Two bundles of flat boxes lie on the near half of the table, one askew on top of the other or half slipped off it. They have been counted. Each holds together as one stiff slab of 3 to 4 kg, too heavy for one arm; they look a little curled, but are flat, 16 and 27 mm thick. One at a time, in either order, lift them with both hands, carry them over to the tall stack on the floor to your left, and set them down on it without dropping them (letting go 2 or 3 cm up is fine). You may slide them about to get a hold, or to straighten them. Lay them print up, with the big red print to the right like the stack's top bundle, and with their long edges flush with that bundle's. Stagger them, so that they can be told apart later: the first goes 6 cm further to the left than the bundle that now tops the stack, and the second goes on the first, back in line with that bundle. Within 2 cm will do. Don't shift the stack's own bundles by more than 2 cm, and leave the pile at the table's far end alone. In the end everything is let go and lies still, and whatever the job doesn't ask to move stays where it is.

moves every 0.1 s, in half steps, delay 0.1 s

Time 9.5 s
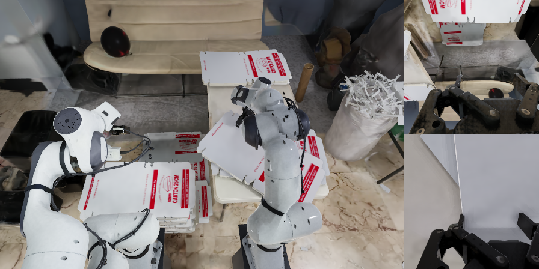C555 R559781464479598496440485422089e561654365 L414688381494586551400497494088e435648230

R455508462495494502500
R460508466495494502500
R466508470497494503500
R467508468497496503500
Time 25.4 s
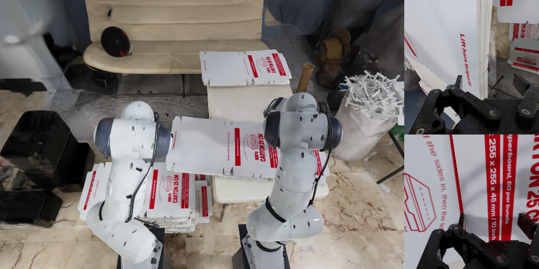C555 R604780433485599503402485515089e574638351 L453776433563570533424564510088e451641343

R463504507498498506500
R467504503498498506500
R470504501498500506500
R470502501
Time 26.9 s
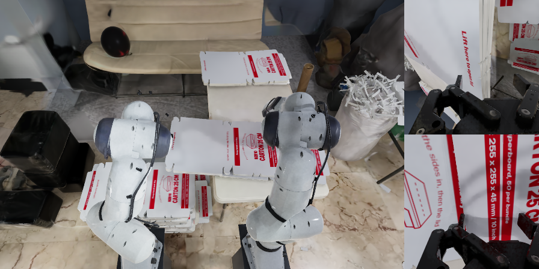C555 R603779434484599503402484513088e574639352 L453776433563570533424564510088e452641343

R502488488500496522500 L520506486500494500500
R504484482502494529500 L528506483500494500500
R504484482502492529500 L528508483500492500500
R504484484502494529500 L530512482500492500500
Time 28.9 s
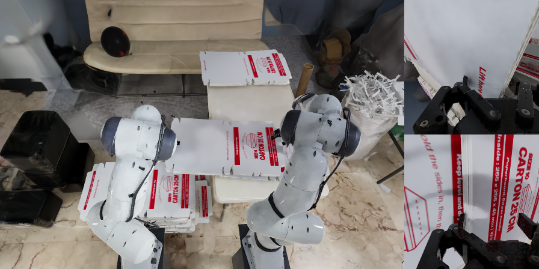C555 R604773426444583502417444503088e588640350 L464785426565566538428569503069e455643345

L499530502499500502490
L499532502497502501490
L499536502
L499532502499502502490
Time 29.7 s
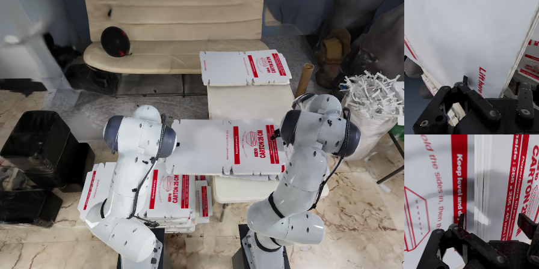C555 R604773426444583502417444503088e588640350 L464788427569561539433574503069e454647349

L497524501499502508490
L497524501499502508490
L497524501499502508490
L497524501499502508490
L497524501499502508490
L497524501499502508490
R492498499 L497524501499502508490
R483496500501500496500 L497524501499502508490
R483494500501500496460 L497524501499502508490
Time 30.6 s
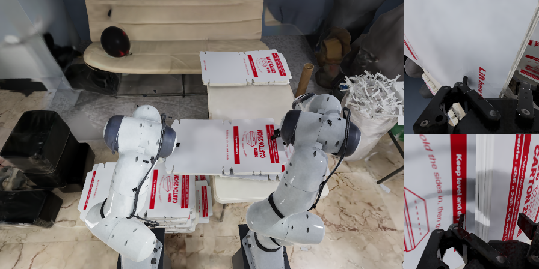C555 R604773426445583502417445503088e588640350 L464789427569561539433574503069e454648349

R486494497501500498460 L497524501499502508490
R497498497500500500460 L497524501499502508490
R497500497499500502460 L497524501499502508490
R491498496499498502460 L497524501499502508490
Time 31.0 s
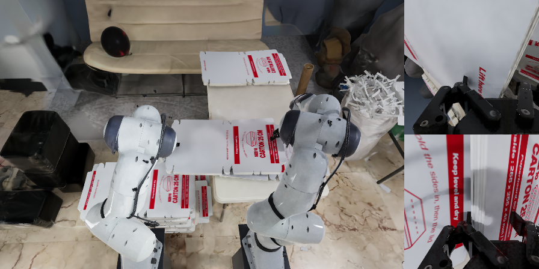C555 R603772427446584503416446503068e587639349 L464789427569561539433574503069e454648349

R491500496499498502460 L497524501499500508490
R491498496499498504460 L497516501498500510490
R491496496 L497510501498502510490
R491492496500498506490 L497490501498502512490
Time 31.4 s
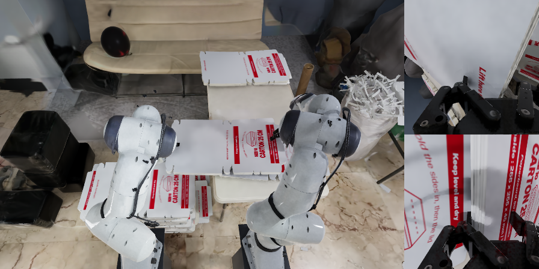C555 R603772427446584502416446503067e587639349 L464789427569562539432574503069e454647349

R491488496499500508490 L498472499498500510490
R490480498500498511490 L500450500500500511490
R490468505502498511490 L504430501502500507490
R492466510504500508490 L505444508
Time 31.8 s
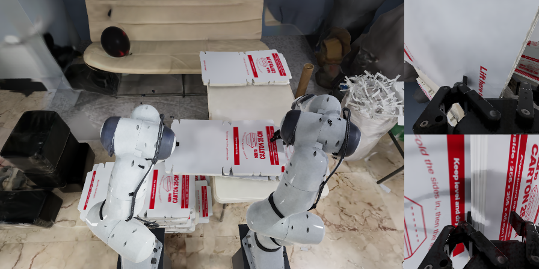C555 R603773425443582501418443504067e588640350 L463784426564567538427568502070e454643344

R491468507502500507490 L507448509504500501490
R492474505502500507490 L509452505502500501490
R492470505502500507490 L508442507501502503490
R493472508502500505490 L509454510
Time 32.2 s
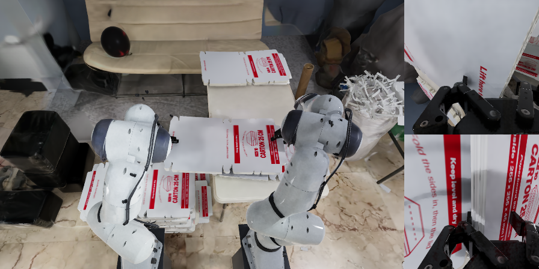C555 R602771425440580501420440504067e589640350 L462777426561569538425566502070e452637338

R493476508 L510464508
R492480505502500505490 L511466506503500499490
R493478506 L512458509
R493476508 L512458509
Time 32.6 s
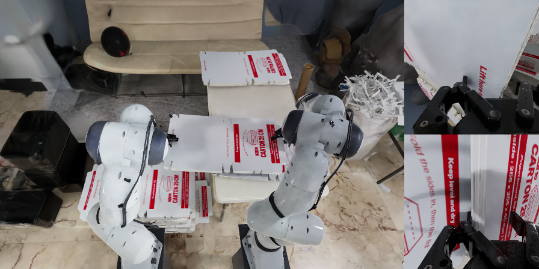C555 R602770425438578502422438504067e589640350 L462773425560571537423564502070e450634335

R492476510 L511464511503500497490
R490480509 L511470511
R493480506501500503490 L514466509
R493478506 L514464509503502499490
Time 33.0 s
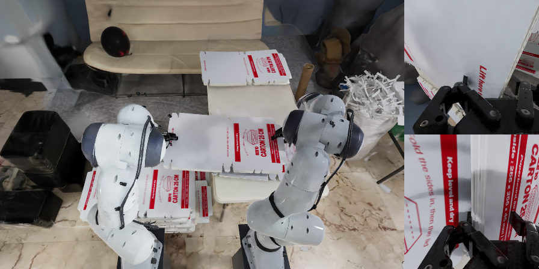C555 R602769425437578502422437503067e590640350 L462770425559571538423564502069e449633332

R493478506 L514464509
R493480508 L514470509
R491482507 L512478509
R491482507 L514480509
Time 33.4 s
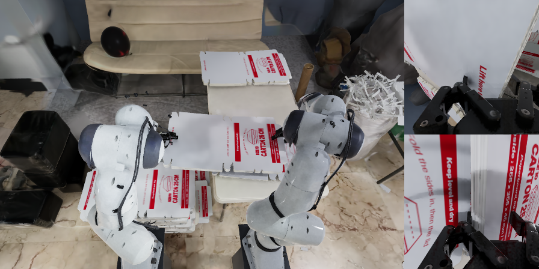C555 R602769425437577502423437504067e590640350 L462769426559572538422563502069e448632331

R491482507 L514478509
R493482506 L514478509
R493482506 L514478509
R493482508 L514478509
R493482508 L514478509
R480482503 L500478506
R466482500 L489478502
R442480495501500503490 L465478496
R428480492 L452476491
R421478488 L445476488505500498490
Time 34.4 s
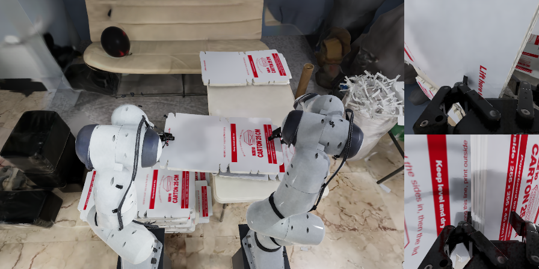C555 R596769424436577501423436504067e588638348 L455769424559572538422563501069e446631331

R421478488 L445476486
R425478489502500501490 L449478487
R424478491 L449480489
R424480491 L447480488
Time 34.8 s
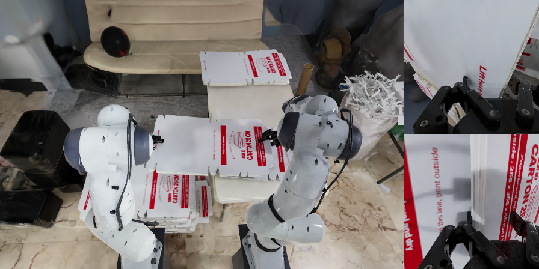C555 R582769420436577501423436503067e583634344 L441768419558572539422563501069e440630329

R423480488501500503490 L447480488503502497490
R423480490 L447480488
R423480490 L445480488
R423478490504500501490 L445480488504502495490
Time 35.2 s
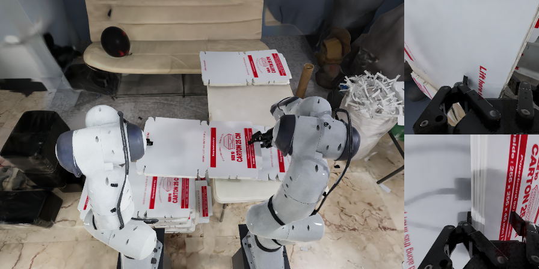C555 R568769417436577500423436503067e578631340 L427768414558572539422563500069e436630329

R423480490 L447482488
R424480491 L446482490
R424482491501500503490 L448480491503502497490
R423480490 L446480490
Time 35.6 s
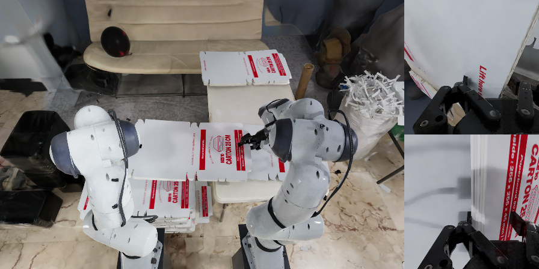C555 R554768413436577500423436502067e574629336 L413768410558572539422563500069e431630331

R421480489 L445480488
R421480488 L444482490504502495490
R421480488 L444482490
R423480490502500501490 L444482490
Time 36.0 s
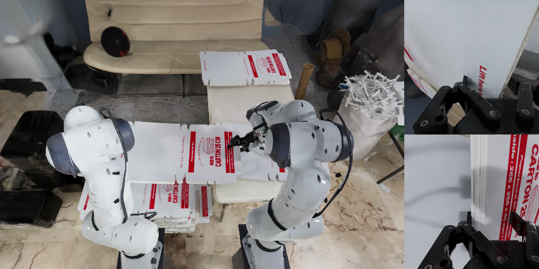C555 R540768410436577500423436501067e571628333 L399768405557572540422563499069e427632333

R423480490 L444480490501502496490
R421482489 L445480488
R421484489 L445480488
R421482489501500503490 L444482490503500497490
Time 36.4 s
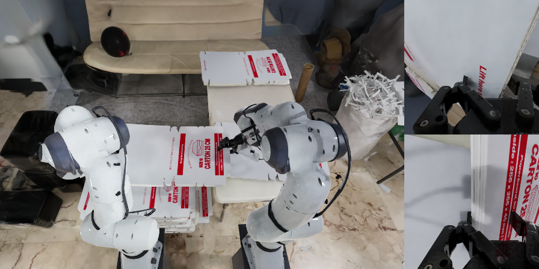C555 R526768406436577499423436501067e567627331 L385767401557572540422563499069e422635336

R421482489 L442482489
R421480489 L442480489
R419482489501500503490 L442482489
R419482489 L440482488
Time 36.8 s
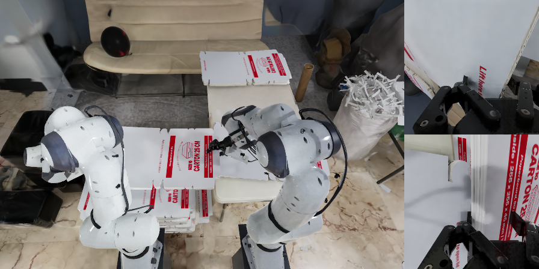C555 R512768403437577499423437501067e563627331 L371767397557572541422563498069e417638340

R418484491 L440484488
R418486491503500503490 L442484489
R418490491 L442488489503502497490
R418492491 L443490487
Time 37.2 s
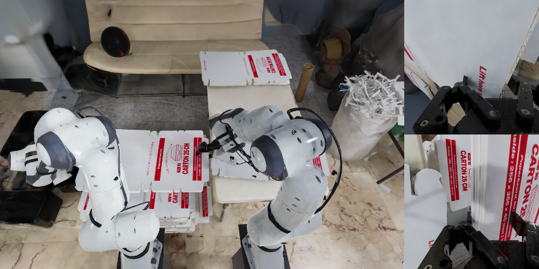C555 R498768399437577498423437500067e559628331 L357768392557572541422563498069e409644343

R418492491501498503490 L443492487
R418496491 L443496487503500497490
R420498491 L443498487
R421502489 L444500490
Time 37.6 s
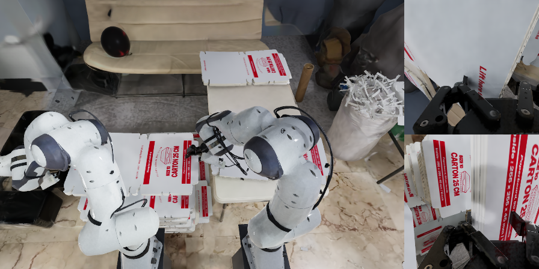C555 R484771396437577497423437499067e554630334 L344771388556571542422563497069e400650345

R422508492 L446506490
R424512493 L448510491
R426516493503500503490 L449514489
R428522492 L452520492
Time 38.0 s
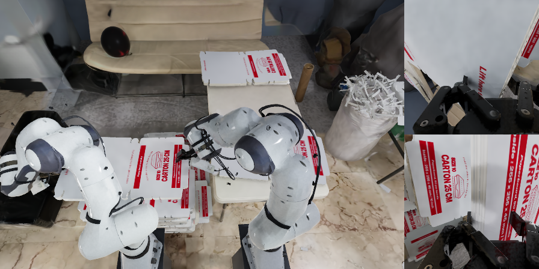C555 R471777392437577497423437499067e547635339 L331777384556571542422563496069e390659345

R432526494 L455524494
R436528493 L459526495
R441534497 L465532496
R445536499 L469534497
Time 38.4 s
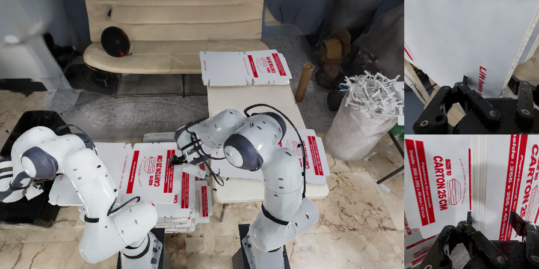C555 R461787390437577497422437499067e540642346 L321787381556571542422563496069e381670345

R448540497 L473536498
R456542498 L478540500
R459544502 L482542502
R461546502 L487542501
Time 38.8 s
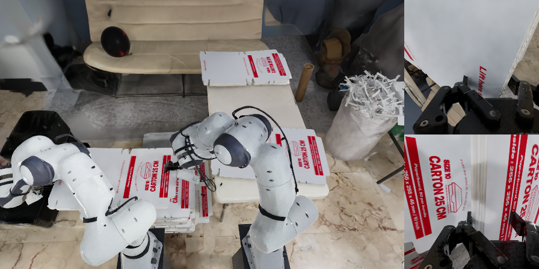C555 R454800388437577497423437499067e533653352 L314800379556571542422563497069e374682342

R467548503 L490546503
R471548504 L494546504
R474548505 L498546506
R476546506 L500544506
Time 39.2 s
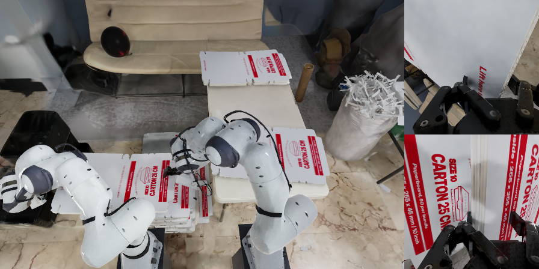C555 R452814387437577497423437499067e527664357 L312814378556571542422563497069e369693340

R479540505 L502536505
R481528506 L504526506
R480516507 L504516506
R480506507 L504506508
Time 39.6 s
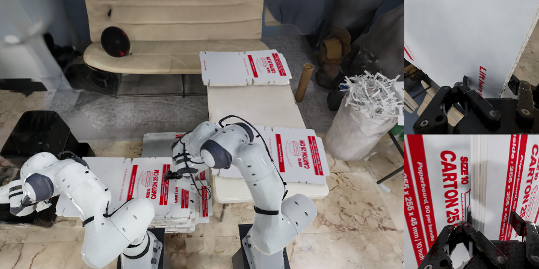C555 R451825387437577497423437499067e524673359 L311825378556571542422563497069e367703338

R481502506 L504500506
R481500506 L505498504
R481498506 L507496505
R483496506 L506496507
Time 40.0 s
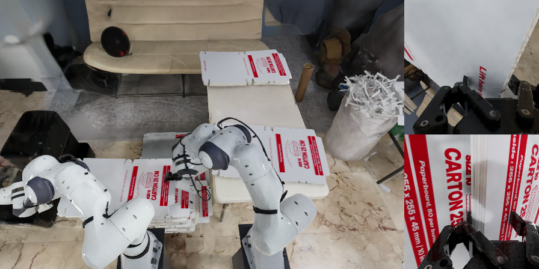C555 R451830387437577497423437499067e522677360 L311829378556571542422563497069e366707336

R483496506 L506496507
R481496506 L506496507
R481498506 L505496504
R481492506 L507492505
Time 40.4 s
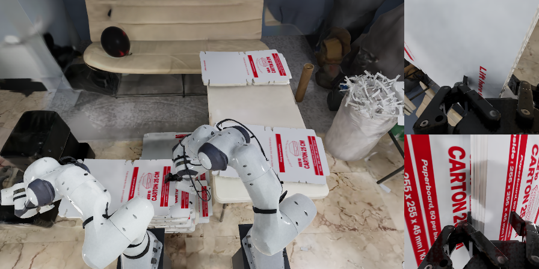C555 R451833387437577497423437499067e522679360 L311832378556571542422563497069e366709335

R483486506 L507486505
R483482506 L506482507
R483480506 L506480507
R483480504 L507482505
R483482504 L507482505
R483482504 L507482505
R483482504 L507482505
R483482504 L507482505
R483484506 L507488505
R483486506 L507494505
R482490508 L506504507
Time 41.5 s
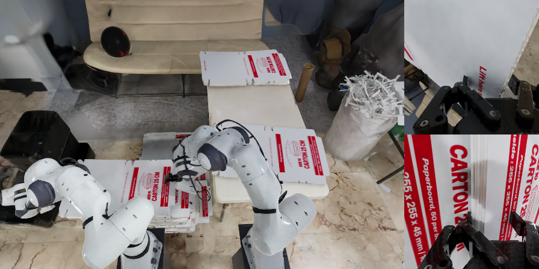C555 R451834387437577497423437499067e521681361 L311834378556571542422563497069e365711335

R481492510 L506512507
R479488511 L504510508
R479484511 L502504505
R478478509501500503514 L500494504501502498514
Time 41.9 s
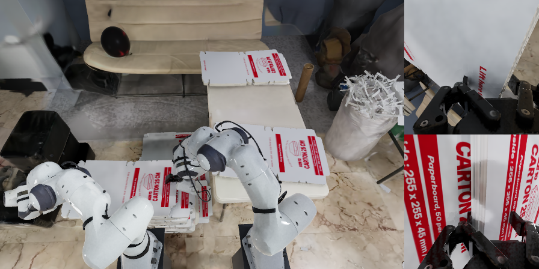C555 R452837388437578498422437499067e521683361 L312838379557570543423564497069e365715333

R478476507501500503505 L500488504
R482476504501500503509 L499486504501502498508
R489478502 L500484504e492494488
R500500500500500500500 L500500500500500500500
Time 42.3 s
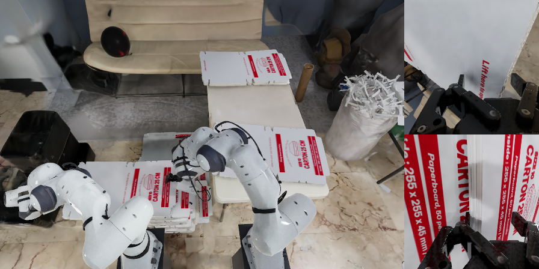C555 R452837388438579498421438499074e520683361 L311840379556571543422563497079e365717333

L500500500500500500505
R496500499 L506506500500500500505
R485502499 L507506503
R487500500 L498498499
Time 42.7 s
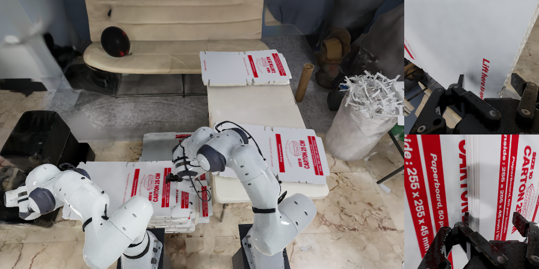C555 R453837388439579498421439499076e521683361 L311839380556571543422563497082e364716331

R492496499 L494494498
R496494500500500500508 L493494497
R498492499500500500508 L493498495
R502492501501500498510 L493502495
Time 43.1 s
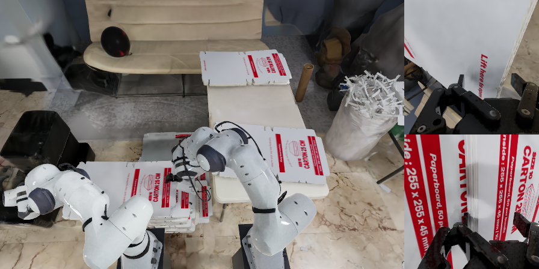C555 R452837388439579498421439499081e520683361 L309838380555571544422562497082e364716331

R511496500500498496505 L494502498
R507500498499498497505 L494500498
L493500495
L493502495498502499505
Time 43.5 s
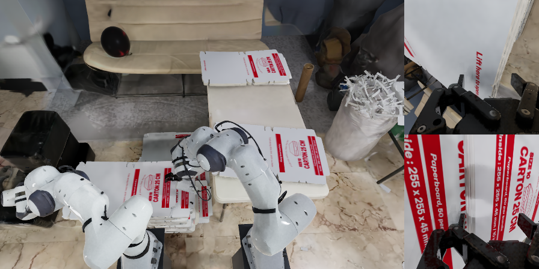C555 R453836388440580497420440499088e520682361 L307838380555571544422562497082e364718329

L493502495499502497505
L495502496499500497505e493510480
L493500495e493508480
L495500496
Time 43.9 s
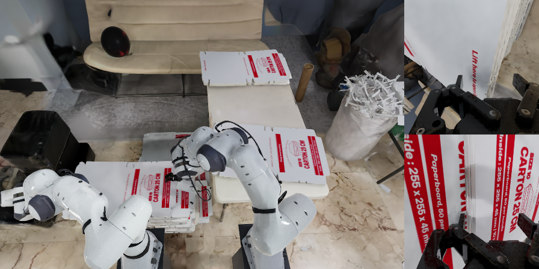C555 R453836388441580497420440499088e520682361 L306838379555571544422563497087e363720327

hold
L506504500
L505504498
L503504497
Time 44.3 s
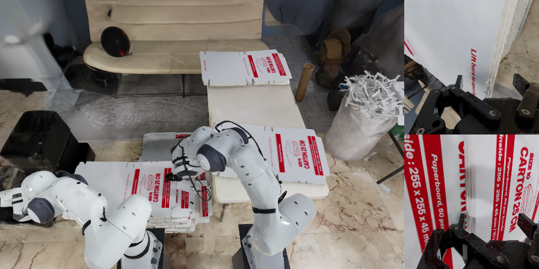C555 R453836388440580497420440499088e521682361 L305837380556571544422563497088e362721326

L503504499
hold
hold
hold
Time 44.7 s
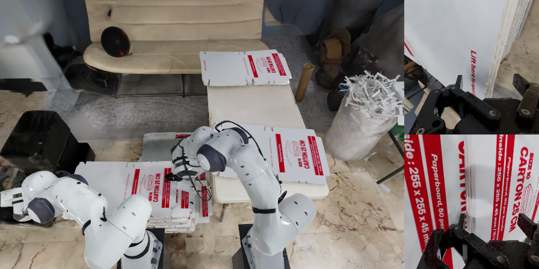C555 R453836388440580497420440499088e521682360 L305838379556571544422563497088e362721326

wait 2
R504494500 L511502504
R508490501 L522506508
R513480500 L531508514
R515474501 L530508518
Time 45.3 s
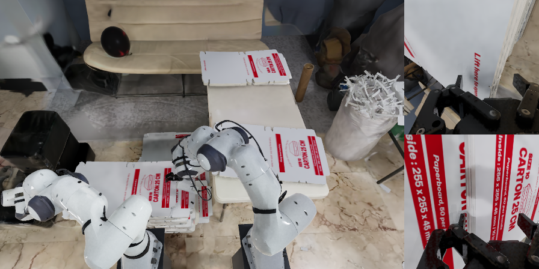C555 R454835388441580497420441499088e521680360 L308839380556571543423563497088e363719328

R517464500 L521506512
R520456499 L513504505
R525448497 L510500502
R527444497 L512498502
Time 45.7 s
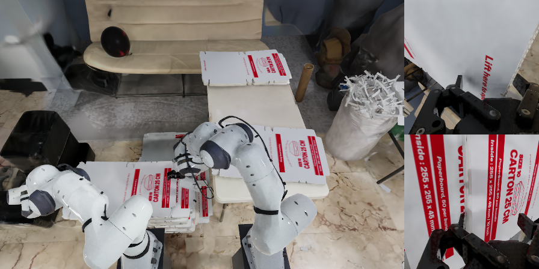C555 R458827389441580498420441499088e524672359 L312840382556571543423563497088e364716331

R529438498 L517500506
R530436499 L519502507
R520458497 L519502507e497482501
R520458497 L521498506e496480499
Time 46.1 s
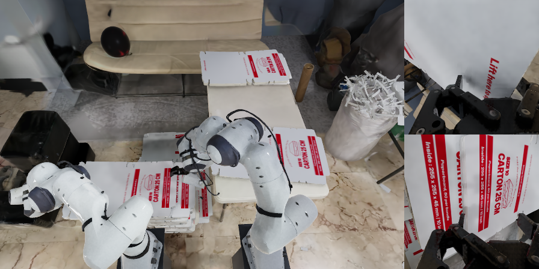C555 R464814389440580498420440499088e530660357 L314841382555572543422562496088e364713333

R525452497 L526494505
R524446498 L525490503
R523442500 L531490503
R525448497 L533488504500504494500
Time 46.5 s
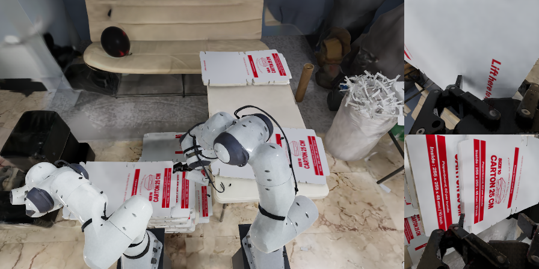C555 R468804389440580498420440499088e535651352 L315841382553573543421561496088e364711333

R524450498 L530486505502502494500
R526444499 L530486505
R527448497 L529486507
R522452498 L531488509
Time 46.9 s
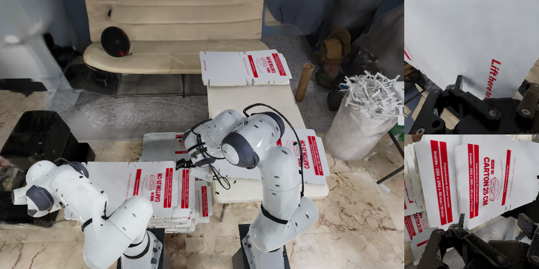C555 R474793389440580498420440499088e541643347 L317842382554573543421561495088e365709334

R522448498 L530486511
R526446499 L534488513502502494500
R523452500 L534490513502502494500
R526448499 L534488513502502494500
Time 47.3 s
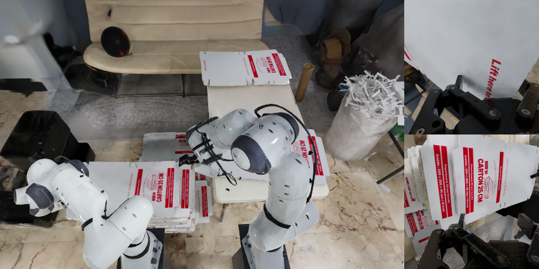C555 R478782389440580498420440499088e547635339 L320842382554573542421561495088e365707335

R529448498 L534486511504502495500
R521456501 L531486509504502495500
R520460499 L533488510502500494500
R520466499 L532488512502500494500
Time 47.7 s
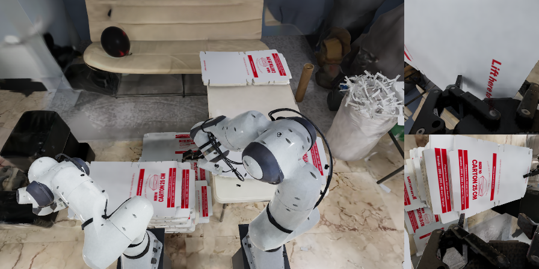C555 R483772389440580498420440499088e553628329 L322842383554573542421561496088e366705336

R518464503 L533488510502502494500
R516466502 L534490511504502495500
R515480499 L531488509504502495500
R514476503 L531488509504500495500
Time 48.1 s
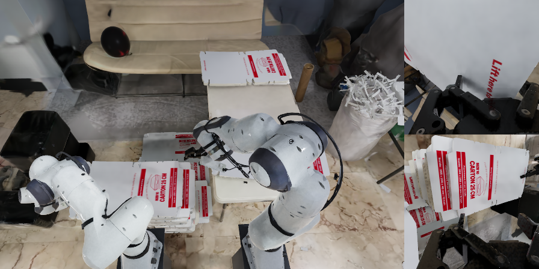C555 R486765389440580497420440499088e556625323 L324842383554573542421561496088e367704338

R510480502 L531488509502502494500
R508486501 L529488509502502494500
R508490501 L530490511502502494500
R510486502 L533490510502502494500
